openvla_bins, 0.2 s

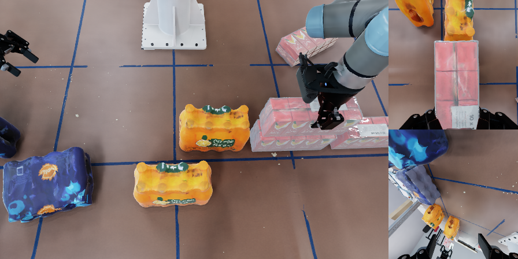R -473 -177 711, 69 59 42, 5 -62 78, 87. L 328 -42 696, -5 42 91, -5 -91 42, 72. Camera 791, 5 -42 -90

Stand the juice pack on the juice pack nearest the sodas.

128 128 128 128 128 128 254 128 131 135 128 128 128 164
